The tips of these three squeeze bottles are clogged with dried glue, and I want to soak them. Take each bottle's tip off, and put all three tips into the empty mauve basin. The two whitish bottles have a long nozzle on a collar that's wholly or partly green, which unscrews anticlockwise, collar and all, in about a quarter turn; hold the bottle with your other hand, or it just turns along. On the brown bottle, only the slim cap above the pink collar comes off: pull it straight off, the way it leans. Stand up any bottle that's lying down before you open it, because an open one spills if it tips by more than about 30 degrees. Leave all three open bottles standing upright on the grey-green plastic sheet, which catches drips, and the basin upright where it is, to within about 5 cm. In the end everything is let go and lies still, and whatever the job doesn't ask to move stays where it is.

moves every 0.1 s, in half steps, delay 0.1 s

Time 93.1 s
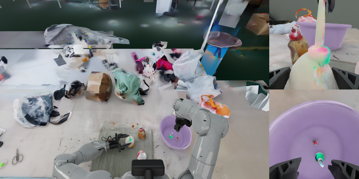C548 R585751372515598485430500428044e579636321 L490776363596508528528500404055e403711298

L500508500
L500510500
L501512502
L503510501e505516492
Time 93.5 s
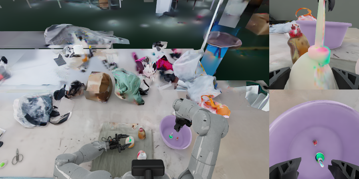C548 R585751372515598485430500428044e579636321 L491778363596508527527500404056e403713298

L500508500e503514490
L500500500
L500500500500500500490
hold
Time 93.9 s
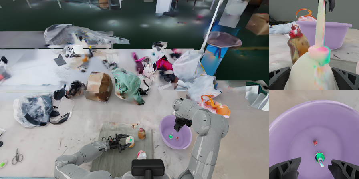C548 R585751372515598485430500428044e579636321 L491778363596507528528500404056e404714298

hold
hold
hold
R485500506503496501500e496500501
R447498518504486500500e481500505
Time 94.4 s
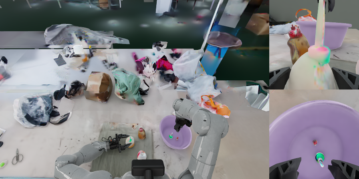C548 R585751372515598486431500428044e578636321 L491778363596507528528500404056e404714297

R392496530505474502500e459500511
R342496534507462506500e440504516
R304498524507452508500e427506517
R275502503506446511500e420510515
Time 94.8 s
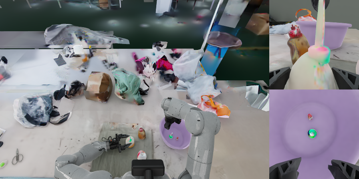C548 R561750378515599493447502415044e570636323 L491778363596507528528500404056e404714298

R260506475504444511500e417514512
R263508448502446512500e418518509
R282508426499452513500e425518505
R315506418497458514500e434518501
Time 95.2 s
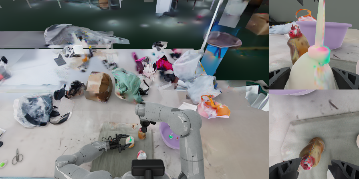C548 R514751372508600501482502402044e554639325 L491778363596507528528500404056e404714298

R361504426498468511500e450514497
R417502450498480507500e470508499
R466502478499492503500e487504500
R492500496
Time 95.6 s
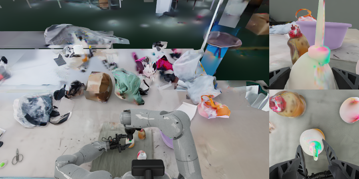C548 R490752360501600500501500400044e545641325 L491778363596507528528500404056e404714298

hold
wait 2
R501530502e496518512
R502586506e488552530
R504604499e484562532
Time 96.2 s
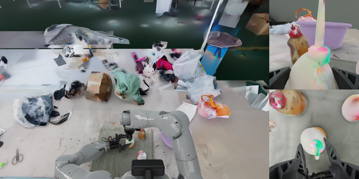C548 R489756361501600502502502400044e544643326 L491778363596507528528500404056e404714298

R505562490e490536519
R502516495
hold
hold
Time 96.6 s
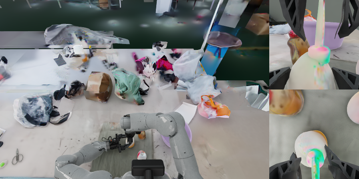C548 R490766360502600501502501400044e542650330 L491778363596507528528500404056e404714298

hold
R501500502500502500460
R500500500500502500460
R501500502500500500472
R502500499500500500491
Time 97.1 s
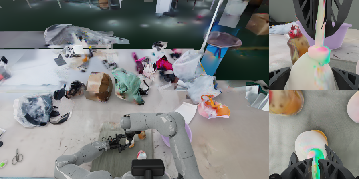C548 R490766360501600500501500400010e542650330 L491778363596507528528500404056e404714298

R502500499500500500491
R500500500500500500491
R500500500500476500492
R500500500500452500492
R500500500499428498492
R500500500499408498492
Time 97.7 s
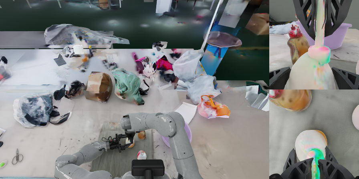C548 R490766360501600500535500406010e541649329 L491778363596507528528500404056e404714298

R501500502499404498492e501504502
R501498502500406500492e509508507
R500500500498406501492
R500498500497406499492
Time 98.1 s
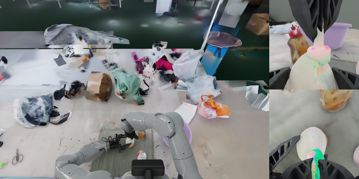C548 R490766360501600501584499446010e540649329 L491778363596507528528500404056e404714298

R498498501497406499492
R498500501500406500492e509510507
R500500500500448500492e518510513
R499498496498490501492
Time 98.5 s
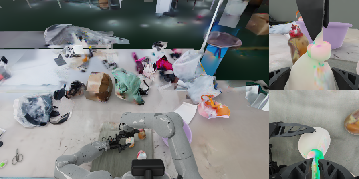C548 R490765360501600501600498510010e540650329 L491778363596507528528500404056e404714298

R499492498
R499484498
R497472499e520494503
R497466499e524490502
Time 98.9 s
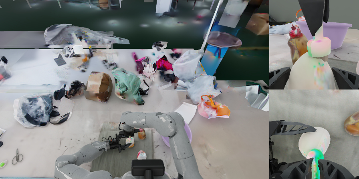C548 R490763360502600501599498512010e542649329 L491778363596507528528500404056e404714298

R497456497
R496448495
R496448500
R496456500
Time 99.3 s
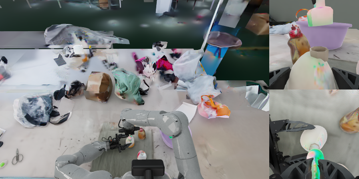C548 R490753360502600500599498512010e545645328 L491778363596507528528500404056e404714298

R497476497
R497492497
R499498496
R497498497
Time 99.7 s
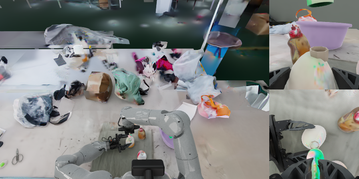C548 R490750360502600501599498512010e547643327 L491778363596507528528500404055e404714298

R497500497
R497500497
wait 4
R521498516502506499492e511494500
R579492556509522496492e540484498
R658484603519542493492e576470493
R730478623523558493492e607462483
R779478605521570494492e627462469
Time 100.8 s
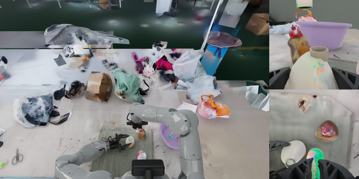C548 R517748377505599510599496486010e560639325 L491778363596507528528500404055e404714298

R797486564519574495492e634468458
R782498518514570497492e630478449
R740512479509562501492e615490448
R680520462505548502492e589498454
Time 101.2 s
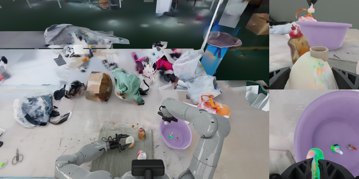C548 R567747385513598516583498444009e581634318 L491778363596507528528500404055e404714298

R604516465501528502492e555502469
R541506485500512500492e523500487
R510500498
R504500500
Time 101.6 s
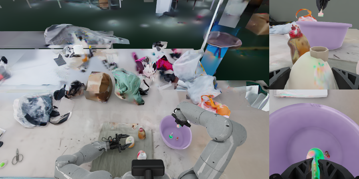C548 R585749380514598515572500430009e592635314 L491778363596507528528500404055e404714298

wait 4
R503514503e501508508
R504552511e499528530
R506600517e493558556
R507634512e489580568
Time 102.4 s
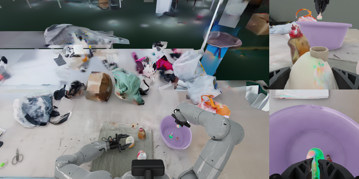C548 R587759383515598516571501430009e592641318 L491778363596507528528500404055e404714298

R505646502e488590566
R502630493e490584553
R500588489e493558533
R499538492e497526514
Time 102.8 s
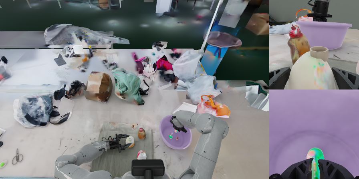C548 R588781383515598515571500430009e590653328 L491778363596507528528500404055e404714298

R497510499
R497502503
R497500503
hold
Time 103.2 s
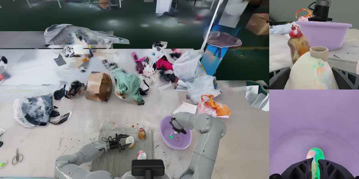C548 R588784383515598514571499430009e590656329 L491778363596507528528500404055e404714298

hold
hold
R498500501500500500536
R500498500500500500536
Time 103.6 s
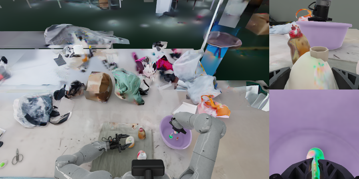C548 R588784383515598515572500430014e590656329 L491778363596507528528500404055e404714298

R500494500500500500526
R500490500500500500507
R499462496e488464490
R495436493e487444477
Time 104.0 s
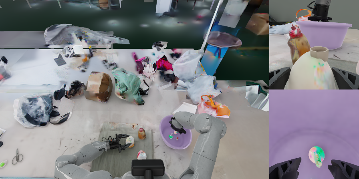C548 R587782383515598515572500430044e590654328 L491778363596507528528500404055e404714298

R496410495
R495400493
R494396496
R494396496
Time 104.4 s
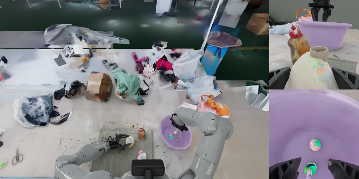C548 R586765381515598514572499431044e589642322 L491778363596507528528500404055e404714298

R494410496
R495426498
R499460496
R500486500
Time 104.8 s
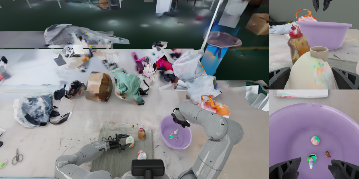C548 R585749380515598515572500430044e589633314 L491778363596507528528500404055e404714298

hold
hold
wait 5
L500500500500500500525
L500500500500500500524
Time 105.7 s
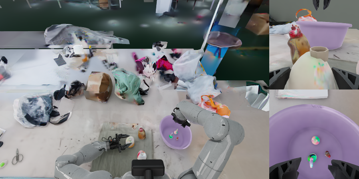C548 R585748380515598515572500430044e589632313 L491778363596507528528500404057e404714298

L500500500500500500520
L499496503
L501496502
hold
